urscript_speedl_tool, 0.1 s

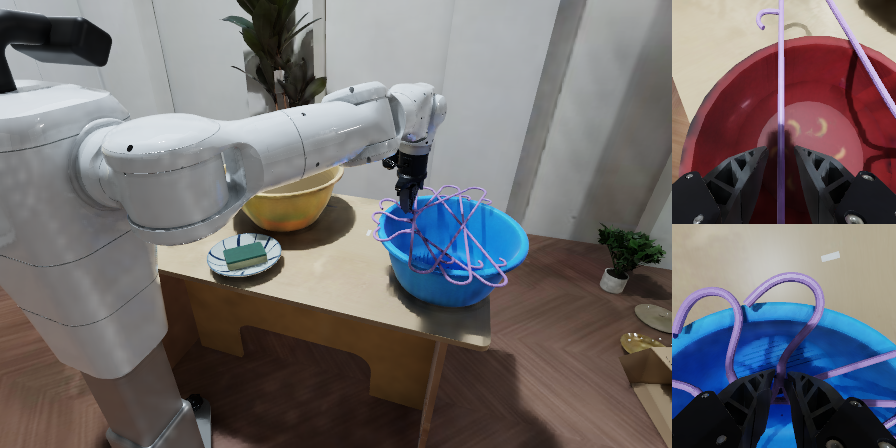R 190 458 846, 0 100 3, 57 -2 82, 14. L -636 551 1107, 30 91 29, 69 0 -72, 23. Camera 637, 0 51 86, 100 0 0

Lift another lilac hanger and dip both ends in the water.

speedl(in_tool([0.000, 0.000, 0.000, 0.00, 0.00, 0.00]), a=5) # right
rq_move(255) # right
speedl(in_tool([0.026, 0.002, -0.058, 0.00, 0.00, 0.00]), a=5) # left
rq_move(177) # left
